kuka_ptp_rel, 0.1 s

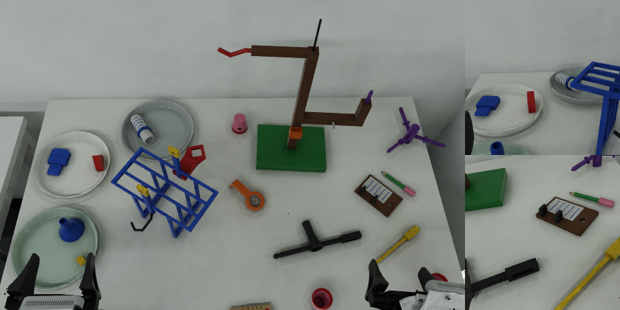R joints -2 10 -2 3 20 8, 180 -301 140, 90 -3 -43, -11 -98 -16, 89. L joints -2 -1 0 5 9 -7, 185 298 199, 100 1 -8, 1 -100 -2, 89. Camera -12 5 912, 50 0 -87, 0 -100 0

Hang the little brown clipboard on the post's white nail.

R: PTP_REL {A1 -0.88, A2 3.74, A3 -1.45, A4 1.36, A5 0.26, A6 1.45}
